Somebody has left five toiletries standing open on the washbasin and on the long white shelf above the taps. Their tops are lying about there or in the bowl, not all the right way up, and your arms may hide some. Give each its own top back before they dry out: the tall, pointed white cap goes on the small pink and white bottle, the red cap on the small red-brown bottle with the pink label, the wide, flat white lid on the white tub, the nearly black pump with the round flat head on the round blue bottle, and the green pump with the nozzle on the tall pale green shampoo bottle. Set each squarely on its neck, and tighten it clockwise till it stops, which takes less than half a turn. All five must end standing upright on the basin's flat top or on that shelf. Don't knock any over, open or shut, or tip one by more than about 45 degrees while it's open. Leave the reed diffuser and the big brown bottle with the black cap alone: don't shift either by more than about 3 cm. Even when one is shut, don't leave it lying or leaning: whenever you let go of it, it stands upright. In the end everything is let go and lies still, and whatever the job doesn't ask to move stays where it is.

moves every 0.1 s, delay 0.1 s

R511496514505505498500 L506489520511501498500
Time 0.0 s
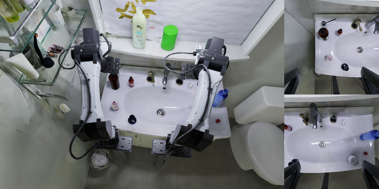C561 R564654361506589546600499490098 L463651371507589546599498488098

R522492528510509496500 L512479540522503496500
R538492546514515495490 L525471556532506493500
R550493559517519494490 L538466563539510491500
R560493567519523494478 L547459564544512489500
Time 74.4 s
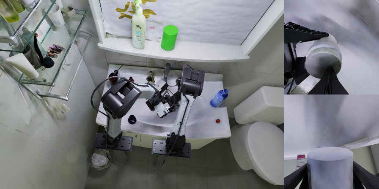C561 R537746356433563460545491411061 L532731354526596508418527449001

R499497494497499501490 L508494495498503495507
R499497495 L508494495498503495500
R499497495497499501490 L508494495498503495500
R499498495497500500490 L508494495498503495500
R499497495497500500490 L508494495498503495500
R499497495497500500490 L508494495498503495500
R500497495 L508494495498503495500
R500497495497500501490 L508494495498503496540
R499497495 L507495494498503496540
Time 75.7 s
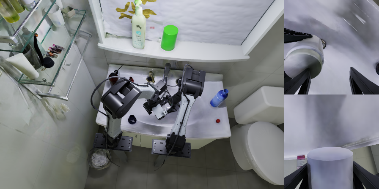C561 R538746355434563460545491411061 L526732349519598500417516447066

R496496496497500501490 L516457509505503487500
R498499499 L518450513507503485500
R505505500501498498490 L519456516507502486500
R511510501503497495490 L519463517508501487500
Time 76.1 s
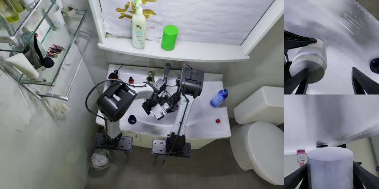C561 R533742354429556458543488411061 L526727347521598499416517449069

R513513502505496494490 L517471518507501489500
R512513502505496494490 L516474518507500490500
R511513502505496494490 L517475519508500489500
R510511502504497495490 L518475520508500489500
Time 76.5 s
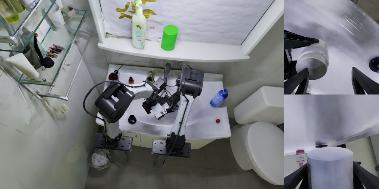C561 R534743354430558458544488411061 L526725347521598498415517450069

R507507502503498497490 L518475520508500489500
R504504501 L517477518508500490500
R502502501 L513484513506500492500
L507493506503500496500
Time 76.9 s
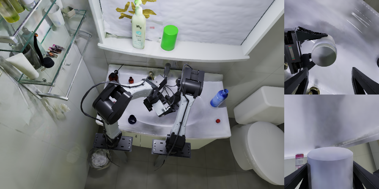C561 R536745354433561458546489412061 L529719351528596503417526451069

L502499502
hold
hold
hold
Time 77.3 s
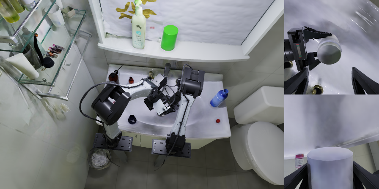C561 R536745355434562458546490412061 L530718352531595505418529451069

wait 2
R499500499
R496498498499500502490 L499501500495485500500
R494496497499500503490 L499501500490471500500
R491493495499499505490 L499501500484454500500
R488491494498499506490 L498501500480443500500
R487490492498498506490 L498501499478436500500
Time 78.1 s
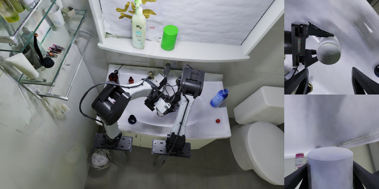C561 R536745355433561459547492412061 L530718352530595504433525430069

R487490491497498506490 L498501499477431500500
R489491492497499505490 L498501499476428500500
R490492493497499504490 L498501499476427500500
R491493493497499503490 L498500500476426501500
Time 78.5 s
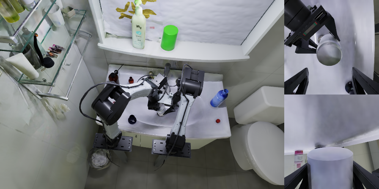C561 R535743354431559458547494412061 L530718353530595502499503400069

R492494493497499503490 L498500500477426501500
R492494494497499502490 L498501500477426501500
R492495494497499502490 L497502500478426501500
R493495495497499502490 L497502500478426502505
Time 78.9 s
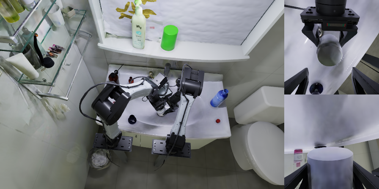C561 R534743353430558458548493412061 L530717354531595501556483419069

R496496497 L498502500478426502505
R499498499 L498501500479426502500
L497502500479426502500
L496503499479428502500
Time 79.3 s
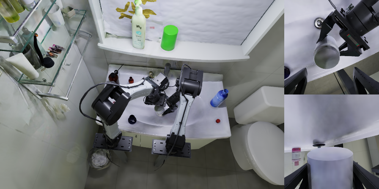C561 R533742352430556456549492413061 L530717354531595501593470479074

L496503500481430502500
L496503500484441503500
L497503500487450503500
L497503500491465504500
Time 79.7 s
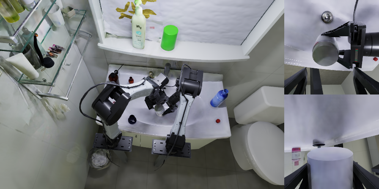C561 R533742352430556456549492413061 L530717353532595502586470542074

L496504500495476504500
L495505500498486505500
L495506500499492505500
L495506500500495505500
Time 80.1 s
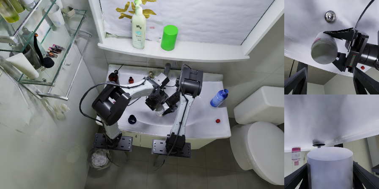C561 R533742352430556456549492413061 L530716353532595503573473563074

L495506500501497505500
L495506500501498505500
L495505500501499505500
L495505500500499504500
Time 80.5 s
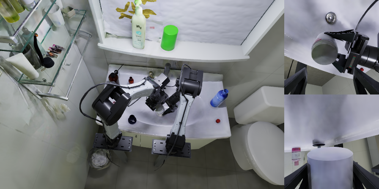C561 R533742352430556456549492413061 L529717353530595505572474564074

L497503500
L499501500
hold
hold
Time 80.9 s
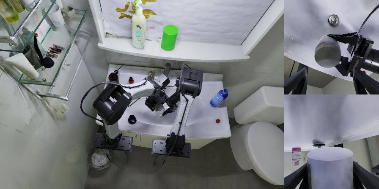C561 R533742352430556456549492413061 L528718353528596505572476565074

hold
L503504502501500498500
L506508504502500497500
L506518501
L503527498500500499500
L500530495498500501500
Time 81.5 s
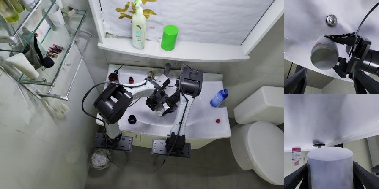C561 R533742352430556456549492413061 L530720354529596506572475565074

L500527496
L501518498
L501511498
L500507498500500499495
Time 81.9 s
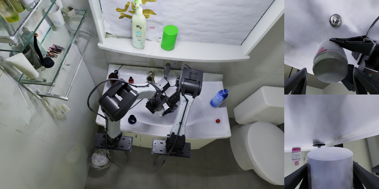C561 R533742352430556456549492413061 L530727353527596504572477565074

L499505498500500500495
L498506497499500500494
L498506497499500500494
L498505497499500500494
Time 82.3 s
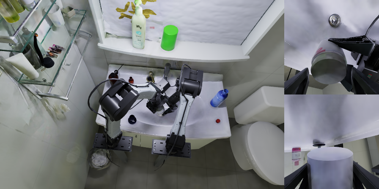C561 R533742352430556456549492413061 L530727353528596504572476565067

L497504497499500500494
L498503498499500500494
L499501499500500500494
L499501499499500500494
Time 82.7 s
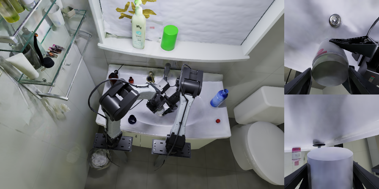C561 R533742352430556456549492413061 L530728353528596504572476565058

L499501498499500500494
L499501498499500501494
L498501499499500501495
L498501499499500501495
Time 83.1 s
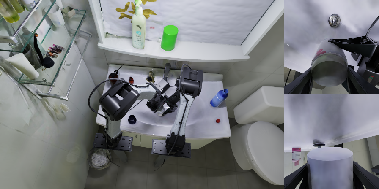C561 R533742352430556456549492413061 L530728353528596505572476565055

L499501499499500500507
hold
L500501500
L500502501
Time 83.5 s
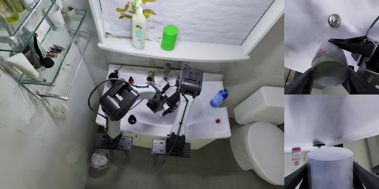C561 R533742352430556456549492413061 L530728353528596505572476565055

L500505500
L501507500
L500507500500501501500
R498497499 L499508499
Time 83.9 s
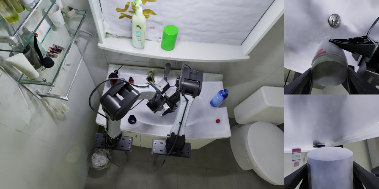C561 R533743353431557456549493413061 L531729353528596505572476565055

R498497499 L499507499502508501500
R498496498 L499506499504515502500
R498496498 L499506498508529502500
R498496498 L499506498511541503500
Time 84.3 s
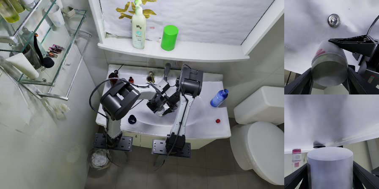C561 R533743353431558456549493413061 L531729354528596505575475561055

R498496498 L499506498514553504500
R498496498 L499505497516562505500
R498496497 L499505497518567505500
R498496497 L499505497518570505500
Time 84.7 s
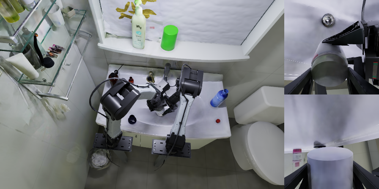C561 R533743353430557457549494413061 L531729354528596504594471519055

R498496497 L499505497519570505500
R498496497 L498505497519572505500
R499496496 L498505496520575506500
R501496493498498500490 L500505494521581506500
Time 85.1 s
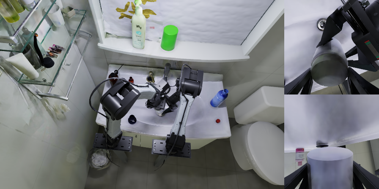C561 R533743354429557459546494412061 L532729355527596504587478456055

R501497493498497499490 L500505494521580506500
R501498494499497499490 L500505495522581506500
R501498494499497499490 L501504495523585505500
R501498495499497499490 L503504497524588504500
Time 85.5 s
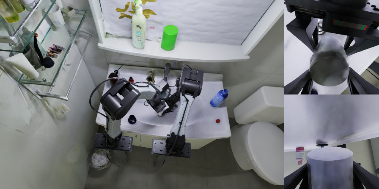C561 R532742354428556459546494411061 L531729353524597503552490415055

R501498496 L505502499525592503500
R500498497 L508501500527598502500
R499498500 L511499501526598501500
R497498504 L515497502525595499507
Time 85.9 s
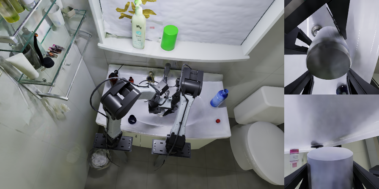C561 R533742350432555452551490415061 L528731351518598503476508403052

R498501510503504500490 L515496502520578498500
R498503514505505500490 L515495499515562497500
R498504515505506500490 L515495495507542496507
R498504515505506500490 L515494490501528495500
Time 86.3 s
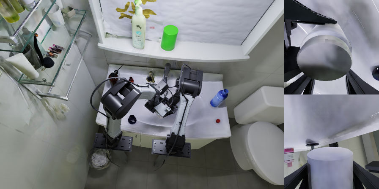C561 R533741348432554450553488416061 L527732354516598510428519433050

R498504515505506500490 L514491487498519494500
R499504515505505500490 L512487485496514494507
R499504514505505500490 L513484485495511494500
R500504512505504500490 L513481484495510493500
